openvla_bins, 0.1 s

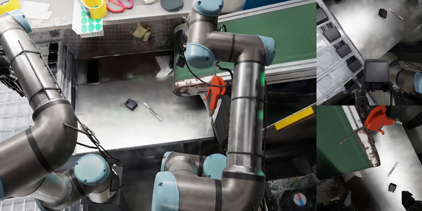R 92 -185 1010, -13 26 96, -37 88 -29, 88. L -487 -43 1015, 38 64 67, 80 14 -58, 36. Camera 1190, 0 -52 -85

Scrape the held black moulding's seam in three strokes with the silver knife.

113 135 122 128 118 96 255 128 128 128 128 128 128 0
